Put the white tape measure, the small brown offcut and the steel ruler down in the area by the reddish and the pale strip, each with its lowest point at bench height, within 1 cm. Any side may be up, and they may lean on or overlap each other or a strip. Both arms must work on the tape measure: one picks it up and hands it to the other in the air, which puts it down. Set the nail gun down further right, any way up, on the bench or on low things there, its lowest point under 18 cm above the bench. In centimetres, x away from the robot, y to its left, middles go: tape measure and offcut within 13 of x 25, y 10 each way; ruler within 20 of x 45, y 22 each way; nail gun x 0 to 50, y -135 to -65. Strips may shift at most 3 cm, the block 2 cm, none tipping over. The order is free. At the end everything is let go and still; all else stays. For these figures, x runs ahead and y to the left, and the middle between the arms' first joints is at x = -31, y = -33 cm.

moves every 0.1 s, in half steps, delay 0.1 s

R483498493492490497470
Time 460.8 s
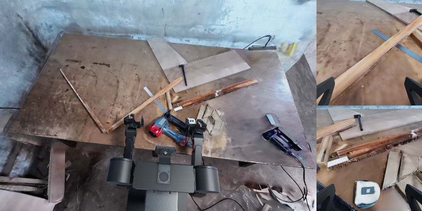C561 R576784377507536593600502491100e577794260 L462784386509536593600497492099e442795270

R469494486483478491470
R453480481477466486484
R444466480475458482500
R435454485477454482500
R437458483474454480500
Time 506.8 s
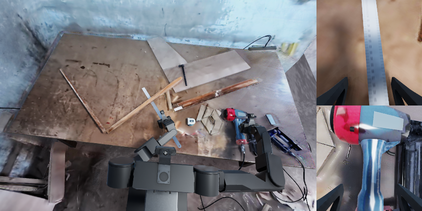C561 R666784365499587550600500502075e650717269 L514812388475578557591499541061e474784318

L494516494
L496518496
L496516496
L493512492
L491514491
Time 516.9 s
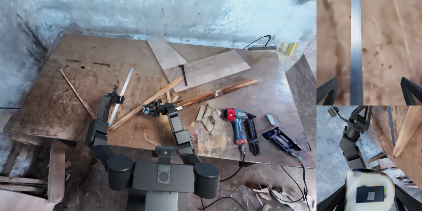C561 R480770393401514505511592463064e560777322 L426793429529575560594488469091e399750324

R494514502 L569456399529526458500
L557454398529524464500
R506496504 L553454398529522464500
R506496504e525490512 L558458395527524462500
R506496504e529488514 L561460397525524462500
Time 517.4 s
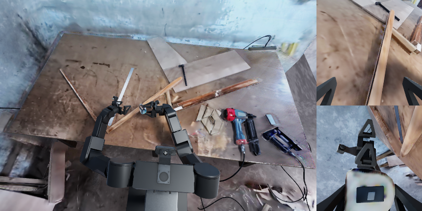C561 R476771393400509505506591459064e558777323 L445779406566538565575467443094e393761301

R508500503504498496490 L557462402523524464500
R500494502 L559462403525524464500
R498496500 L550472420520518468500
L545482434512514473500
Re519492509 L523492462505508486500
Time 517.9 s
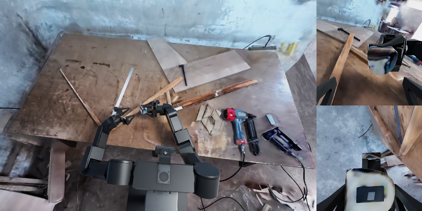C561 R478771393401510504507591460064e561776324 L459769385584501555551463422094e394766289

Re517492509 L507500481e509514485
R506506502 L499504490e507510487
R504504502 L501504492
L503508490
L501508490
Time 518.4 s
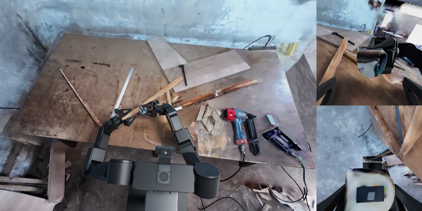C561 R477771393401510504508592460064e563775325 L460767383585496553548463421094e395769287

L501506492
L502502496
hold
hold
hold
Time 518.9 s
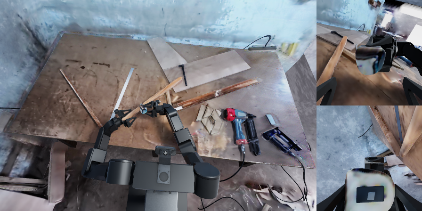C561 R478771393401510504507591460064e563775325 L461768382585496553548462421094e396770286

hold
L521498512
L544496527502500500500
L567486537
L575478545506502500500
Re517492509 L561482540506502502500
Re519490509 L550484530
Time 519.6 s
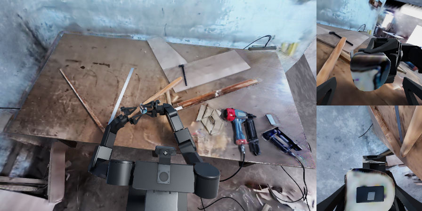C561 R477771393400508504506591460064e563775325 L472768388584495553548462421094e403774292

R502506502502500494490 L538490531
R498496502 L538490531
R496492502 L524492524
R498492502 L509496515
R498494502 L499498512
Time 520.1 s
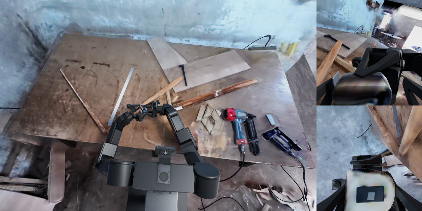C561 R478772393401511504508591460064e565774326 L481766392585494552547463420094e409777298

L497498512
L499498510502500504460
L499498510502500504460
L497496508500498502460
L502496498502502502460
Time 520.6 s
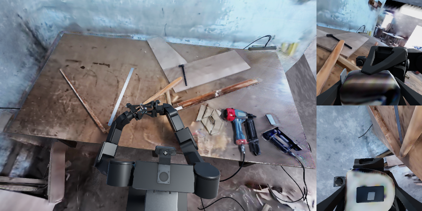C561 R478771393401510504507591460064e565774326 L480767394584495554548463421065e409777299

L504496496502502500460
L504496498502502500460
R500502498500500500527 L504496498
R500502498500500500527 L504496498
R500502498500500500524 L504498498
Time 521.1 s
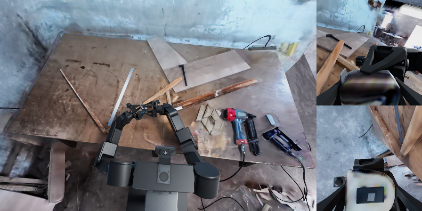C561 R478771393401510505507591460085e565774326 L482767393586496552547463420065e409777300

R500502498500500500505 L494494506
L492494507
L492494505
L494496504
R530500498 L471500488498498500490
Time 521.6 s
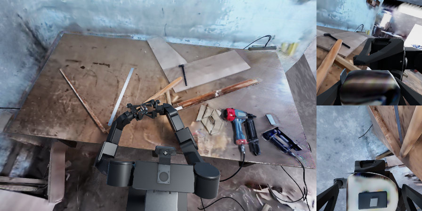C561 R478771393401510505507591460089e566773326 L482767393585495552547463420065e408776299

R560498498 L444504474496498502490
R599508511497510486460 L408522479485492517490
R616516524494518476460 L389546490472486530490
R601516539494526466461 L384544507467484537490
R580524548489532459482 L385540517463484541490
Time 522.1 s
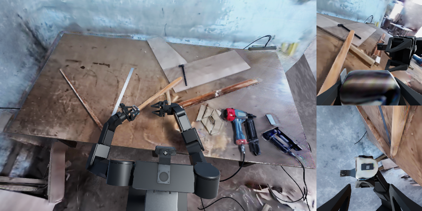C561 R498776397405527513517586451039e577772326 L461771393579518558560460431065e397767295

R566512553491530457500 L385540521461484543490
R564508555493530456500 L384532529463482541490
R570516557491532455500 L382530533465482541490e470448524
R570526553489532455500 L378540531463480541490e478454532
R568528555487532455500 L376542533461480541490
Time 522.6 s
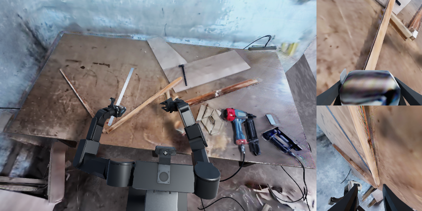C561 R513782408428561532533571437035e580765331 L435779398558560555581466452065e387754298

R564536551483532455500 L374540531459480543490
R552536548483532457500 L368538534461476543490
R550536548483532457500 L372540530461478541490
R552538546481532457500 L379542523463480537490
R555540544479532457500 L391544522466480533490
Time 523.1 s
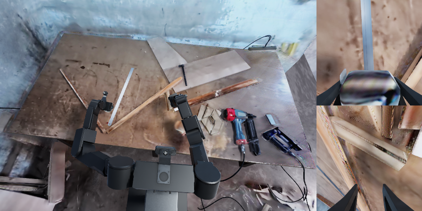C561 R531789422472588539536547420035e574755341 L406787406520591536596490474065e386744311

R545536533482526467500 L425560512476484522490
R534536522482522475500 L464580507483490509490
R520530505487514487500 L487594493486496503490
R501518490490504499500 L496588494492496499490
R497512492 L493572490494496500490
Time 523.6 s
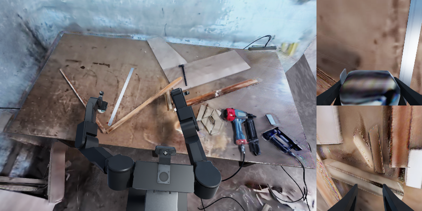C561 R541794430501594533530531410035e564743349 L392800410503597525598501483065e390741320

R498508494 L495564486492496501490
R500508494 L499542486494500500490
R498508496 L501528486494500500490
R500508496 L499520488494498500521
R498508494 L499520488494500500521
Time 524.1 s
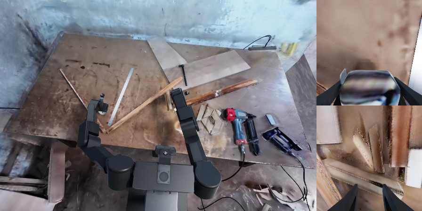C561 R541794430501595533530531410035e564743349 L391807410503597524599501484065e392743322

R498504496 L501518490496500500519
R496504498 L501518490
R496504498 L501516490
R498504496 L501514492
L501512492
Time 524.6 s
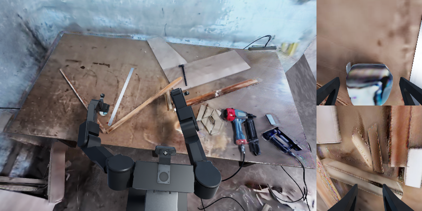C561 R541795429501595532530530410035e563743349 L392808410503597523599501484084e392743322

L500510494
L500508494
L499482492
L499456488
L499420488
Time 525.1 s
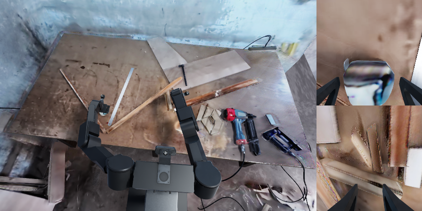C561 R541795429501595532530530410035e563743349 L393809408503598520599501484084e392743321

L485392487506500502500
L481396489508500501500
L491416491508502501500e466456476
L496454494e477468488
L488474497502504506500
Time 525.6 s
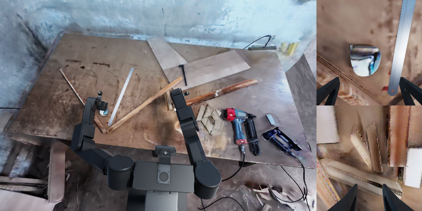C561 R541795429501595532530530410035e563743349 L393792404505598521599499485084e386739316

L494478506
L493478509
L493478509
L493478509
L492482507
L492486503
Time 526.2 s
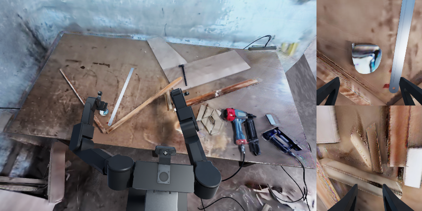C561 R541795429501595532530530410035e563743349 L392790404504598521599500484084e385737315

L496492500
L500494502
L500496502
hold
hold
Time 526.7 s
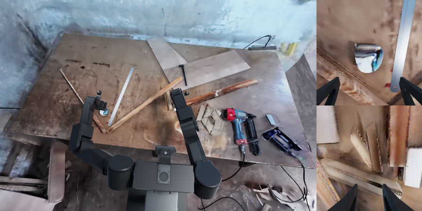C561 R541795429501595532530530410035e563743349 L391789404503597522599500484084e385736315

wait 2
R496522504503500492505
R493542509509500483505
R483558493501498490500
R481566481494498498500
R499552488
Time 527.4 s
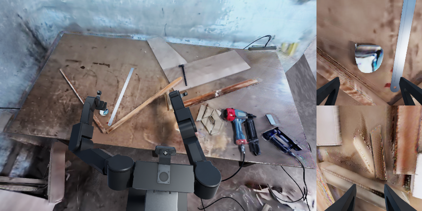C561 R540801431507593537533533412039e560745348 L391789404503597522599500484084e385736315

R503538492
R498522494
R494512494
R492506497
R492502497
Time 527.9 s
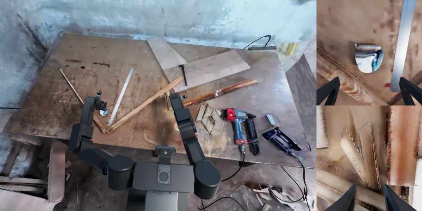C561 R541807430508593536533531411039e560746348 L391789404503597522599500484084e385736315

R492502499
R492502499
R494502496
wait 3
R500504502
R502508502
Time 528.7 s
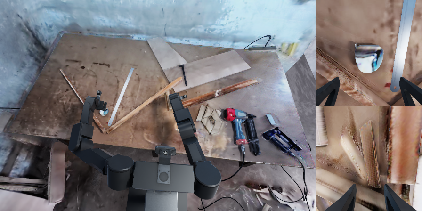C561 R540808430508593536533531411039e559746348 L391789404503597522599500484084e385736315

R504510500
R504506502
R502506502
R500506502
R500508502
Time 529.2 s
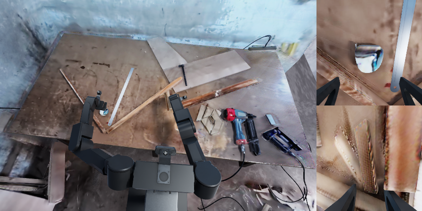C561 R541811429508593535533531411039e559746348 L391789404503597522599500484084e385736315

R500508504
R502508504
R502510502
R504512498
R504508498e504490506
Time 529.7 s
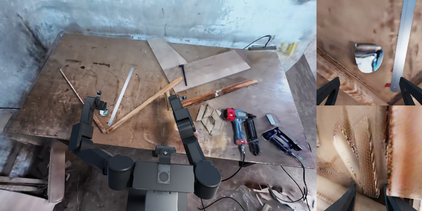C561 R541813430509593536534531411040e558744348 L391789404503597522599500484084e385736315

R504508496
R512508495
R514508495
R514508495
R508508495
R508508495
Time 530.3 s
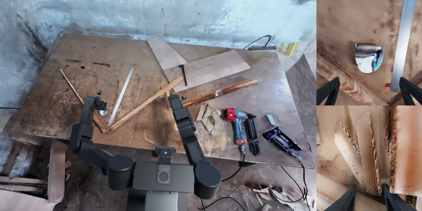C561 R539813431508593537533532411040e558743349 L391789404503597522599500484084e385736315

R508508495
R508508495
R510508495
R508508495
R508508495
R510508495
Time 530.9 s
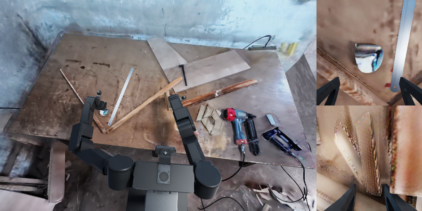C561 R539813431507593536533532411040e558743349 L391789404503597522599500484084e385736315

R508508495
R508508495
R508508493498502498487
R508508493498502498487
R506506498500502498494
R504502500
R502502498
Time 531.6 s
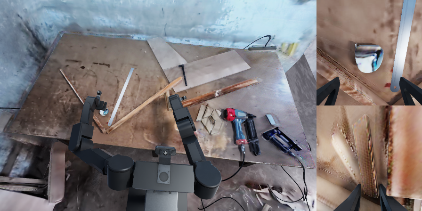C561 R540813430508593536533531411026e558743349 L391789404503597522599500484084e385736315

hold
hold
hold
R500502500500500500474
R502502500500500500474
R500502498500500502479
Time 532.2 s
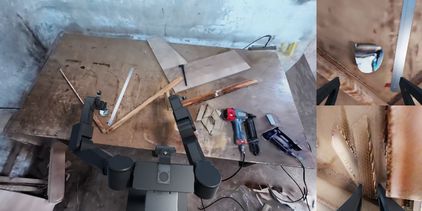C561 R541813430509593536533531411022e558743349 L391789404503597522599500484084e385736315

R500502500500500502479
R502504498500500500479
R502490502
R500476506
R499456510 L524496500499498486465
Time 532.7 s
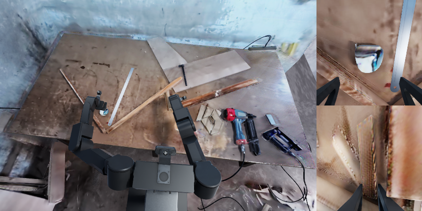C561 R541813430509593535533531411021e559743349 L391789404503597522599500484084e385736315

R499438520 L548490502498496474465
R496410528510496503490 L569488505499494464480e502500506
R490388531513494507490 L589488505499494456500e504502506
R477376518526482520490 L586490502497498464500
R469384490530472532490 L589484505499496458500
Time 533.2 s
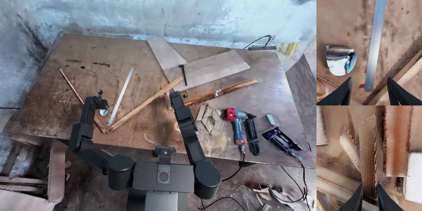C561 R540800429502594533533531411020e565746347 L405784405532592522595469492049e385737315

R460396473535466542490 L599488505499496454500
R451392465538460547490 L604504496495498454500e514526505
R438396475542458549490 L602506494495498456500e512524503
R439412484541462545490 L590504493495498462500
R436440481531464544490 L598502493495496454500
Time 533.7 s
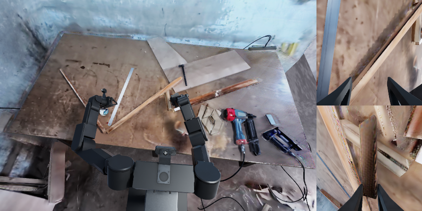C561 R530786422459578547538561430020e580759337 L423778406561575525578437497049e387741316

R440452480527466542490 L602504494495496454500
R447456482527468542490 L600502495497498454500
R449454484527470542490 L598496495497496454500e528546498
R449458482525470542490 L596496493495496454500e532550496
R449460484523468542490 L593500489495498458500
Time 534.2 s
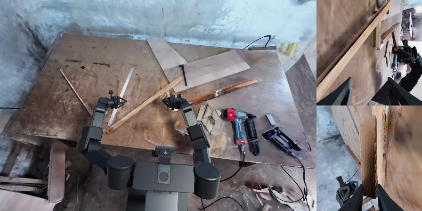C561 R514777415419542541525588459020e584766329 L444773408584545529547412502049e393751316

R449470486521470543490 L600498493496496452500
R443474486519470543490 L600498491497496454500
R435474483517468543490 L594496491495496454500e581590486
R437472487517468543490 L594494491494496452500e597596485
R450474496515476535490 L588492494497494454500
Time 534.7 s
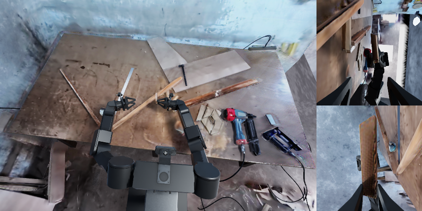C561 R501770409401500517497598483020e578769328 L464769409593511534509401506049e405765315

R458474503510482527490 L575498488497496462500
R475464512509490515490 L539504491497498480500e555542486
R485464519506498504490 L519510491497502492500e535526489
R493464515506500502490 L510504493500500494500
R493466511506500502490 L507510491
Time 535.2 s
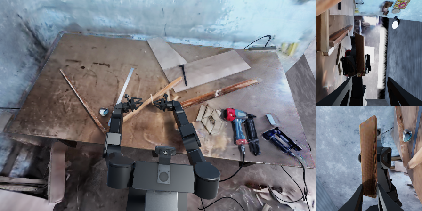C561 R495771407401484506484598485020e570769331 L475767409593493536490401506049e419776314

R495466510506500502490 L509510491
R493464511506500502490 L509510491
R493468509506500502490 L510508493
R492478503 L508504495
R494490498 L504502498
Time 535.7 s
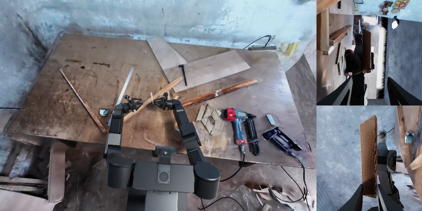C561 R495768408401484506484598487020e570768332 L476768408593492536489401507049e419777313

R496494498
R498496498
R498496500
hold
hold
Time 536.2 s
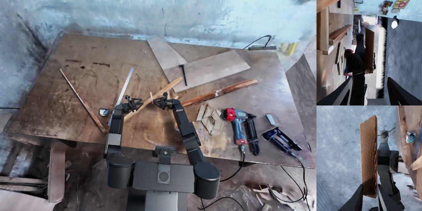C561 R495767408401484505483598488020e570767332 L476768408593492536489401507050e420777313

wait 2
L523498508
L547498519
L564492525
L568486529e559506538
L552482530e553502534
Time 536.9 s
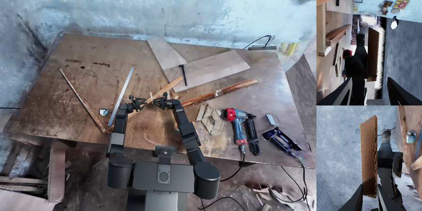C561 R495767408401484505483598488020e570767332 L485769410593492536489401508050e425779315

L544478529
L534484528
L534488528
L527490518
L513492511
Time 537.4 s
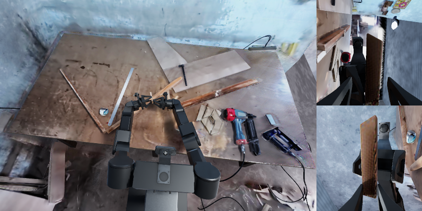C561 R495767408401484505483598488020e570767332 L495767414593491536487401508050e434779320

L499492510
L499492510
L499492510502500502460
L499492510502500502460
L499494508500500502465
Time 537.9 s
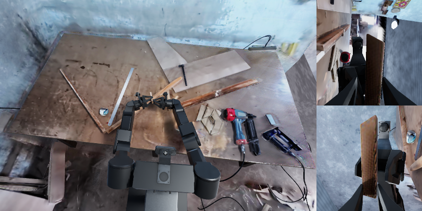C561 R495767408402484505483598488020e570767332 L496767414593490536487401507027e435779321

L498498504500500502482
L498500502500500502482
R500504498 L500500502500500502482
R500504498500498500526
R500502498500498500526
R500502500500500500522
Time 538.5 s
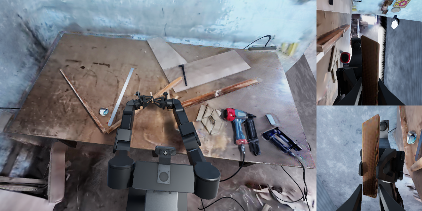C561 R495766408402483505483598488032e570767332 L496766415593491535488401507018e435778322

hold
hold
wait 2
R522506498 L469502490
R542510497 L440506480500500504490
R576516496 L408524483504506526490
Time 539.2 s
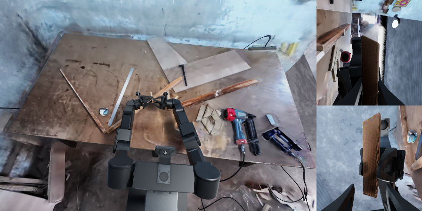C561 R495766408402483504483598488044e571767332 L495766415593492535488401507018e433777322

R606522500 L399538483509512545490
R618528499 L410542497510514555490
R608530492 L426530505510516555490
R586528492e534514475 L430528509510516555490
R574526495e526512478 L426534507510516555490
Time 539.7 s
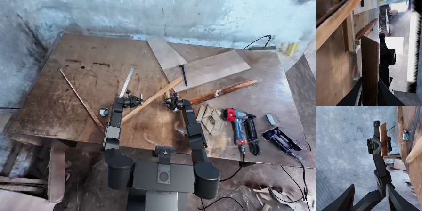C561 R516768407402483503482598489044e581767329 L474774412593528524530405497018e415767324

R544520497 L422538506508516556490
R526522496494504498500 L422536506508516556490e449426522
R516520495 L422532508508516556490e453424521
R514520493 L418536506508516560490
R514516493 L422534504508516556490
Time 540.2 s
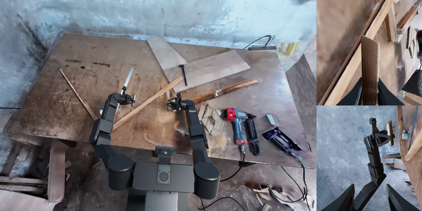C561 R522769407402482504482598489044e583768328 L454783415566573516574437477018e404749330

R514518495 L426534501508516556490
R512512495 L424532504508516556490e477446512
R508504499 L424528504510516555490e479444512
R504500500 L422530504508514556490
L434528499505514546490
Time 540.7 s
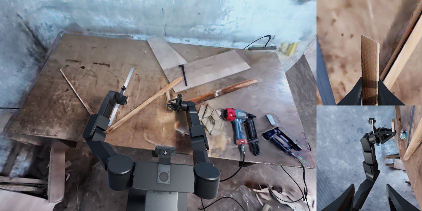C561 R524771407402483505482598488044e584769327 L436792416524596516590484461018e400739334

L456546499504510532490
L466560499503506520490
L477576494499502512490
L491586489494498504490
L503584484492500501490
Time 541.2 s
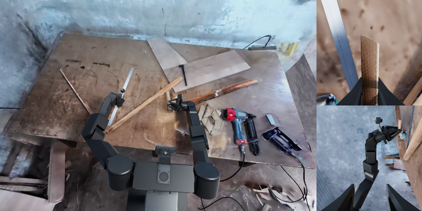C561 R524771407402483505482598488044e584769327 L427802419508597522590503456018e400737335

L510576479492502499490
L505548484494500500490
L501530484494498500490
L507522485496500500527
L509520487496502498527
